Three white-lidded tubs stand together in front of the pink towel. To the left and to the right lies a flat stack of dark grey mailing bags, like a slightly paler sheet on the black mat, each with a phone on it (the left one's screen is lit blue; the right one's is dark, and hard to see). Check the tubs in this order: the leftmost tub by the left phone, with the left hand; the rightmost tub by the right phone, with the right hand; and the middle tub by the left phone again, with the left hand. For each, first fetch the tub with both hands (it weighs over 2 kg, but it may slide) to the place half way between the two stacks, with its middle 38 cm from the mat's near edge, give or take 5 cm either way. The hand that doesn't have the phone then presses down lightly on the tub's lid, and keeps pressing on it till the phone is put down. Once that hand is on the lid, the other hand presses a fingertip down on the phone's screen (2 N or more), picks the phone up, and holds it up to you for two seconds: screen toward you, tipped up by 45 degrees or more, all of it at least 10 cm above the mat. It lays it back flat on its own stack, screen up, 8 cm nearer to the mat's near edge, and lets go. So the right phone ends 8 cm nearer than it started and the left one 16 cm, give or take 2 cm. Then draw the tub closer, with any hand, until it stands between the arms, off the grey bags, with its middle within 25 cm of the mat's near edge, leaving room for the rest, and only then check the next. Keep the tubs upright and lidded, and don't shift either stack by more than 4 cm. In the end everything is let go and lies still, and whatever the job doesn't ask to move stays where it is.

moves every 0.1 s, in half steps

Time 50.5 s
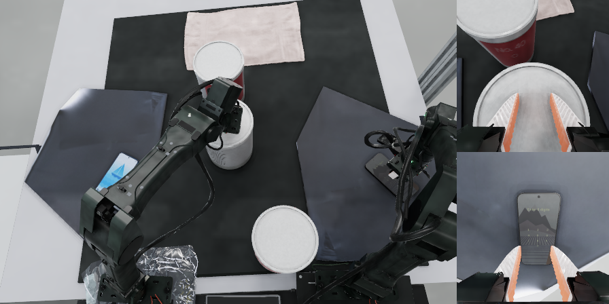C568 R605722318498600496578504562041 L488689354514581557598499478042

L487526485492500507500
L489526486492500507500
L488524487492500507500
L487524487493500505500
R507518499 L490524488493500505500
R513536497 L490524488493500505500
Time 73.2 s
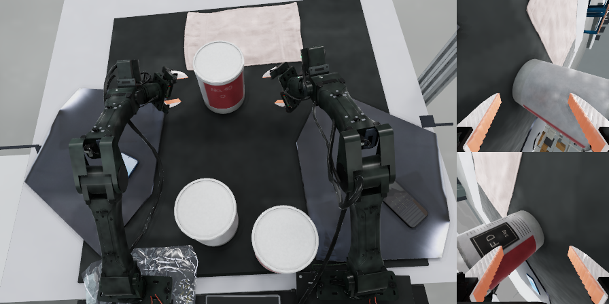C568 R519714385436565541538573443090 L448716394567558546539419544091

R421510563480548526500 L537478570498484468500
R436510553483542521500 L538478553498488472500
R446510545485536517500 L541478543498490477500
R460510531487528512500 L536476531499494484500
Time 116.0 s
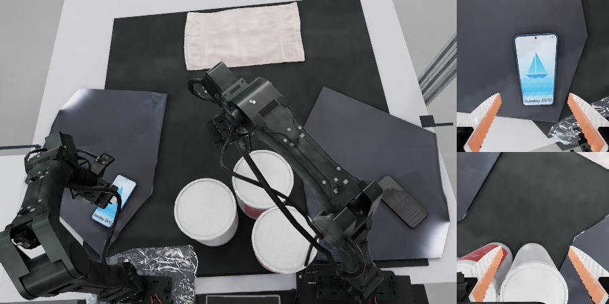C568 R495674334484595528588500548091 L394718308499600499587500450090

hold
hold
hold
hold
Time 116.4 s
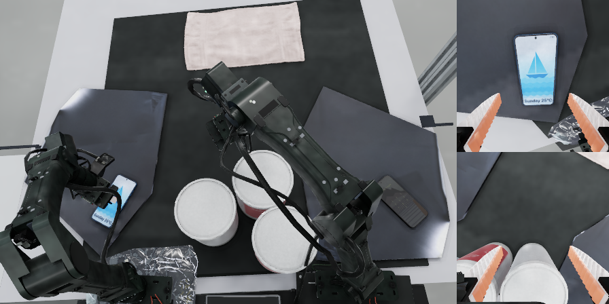C568 R495674334484595528588500548091 L394718308499600499587500450090

hold
hold
hold
hold
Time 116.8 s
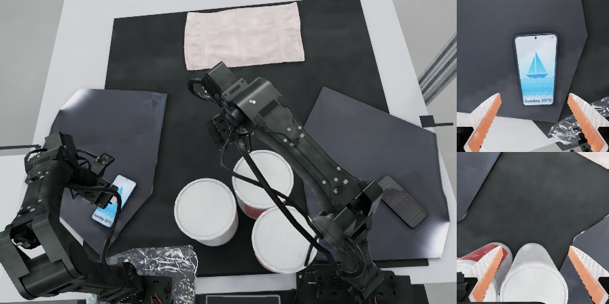C568 R495674334484595528588500548091 L394718308499600499587500450090

done
